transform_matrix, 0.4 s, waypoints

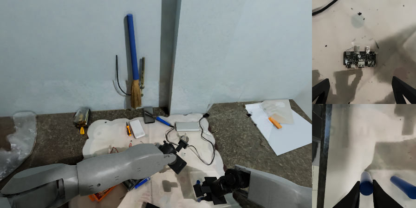R 334 -150 71, -7 42 -90, 99 16 0, 17. L 491 -34 72, 23 -25 -94, -72 -70 0, 82. Base. Camera 159 60 850, 69 0 -72, 0 -100 0
right matrix: -0.145 0.987 -0.073 0.334 0.892 0.163 0.422 -0.150 0.428 -0.004 -0.904 0.071; gripper: 0.017
left matrix: 0.655 -0.719 0.233 0.491 -0.675 -0.695 -0.246 -0.034 0.338 0.004 -0.941 0.072; gripper: 0.082
base: 0.000 0.000 0.000

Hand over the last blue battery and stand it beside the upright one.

right matrix: -0.145 0.987 -0.074 0.334 0.892 0.163 0.422 -0.149 0.429 -0.005 -0.904 0.071; gripper: 0.004
left matrix: 0.660 -0.719 0.218 0.487 -0.679 -0.695 -0.237 -0.035 0.322 0.008 -0.947 0.046; gripper: 0.084
